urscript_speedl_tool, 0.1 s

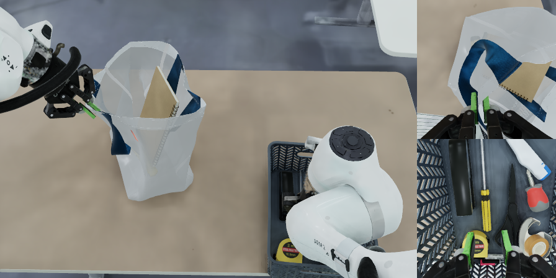R 219 950 449, 0 99 15, 100 1 -8, 36. L -254 817 633, 43 90 9, 65 -38 66, 7. Camera 1045, 0 83 56, 100 0 0

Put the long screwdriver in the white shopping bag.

speedl(in_tool([0.000, -0.005, 0.025, 0.00, 0.00, 0.00]), a=5) # right
rq_move(140) # right
speedl(in_tool([0.000, 0.000, 0.000, 0.00, 0.00, 0.00]), a=5) # left
rq_move(255) # left
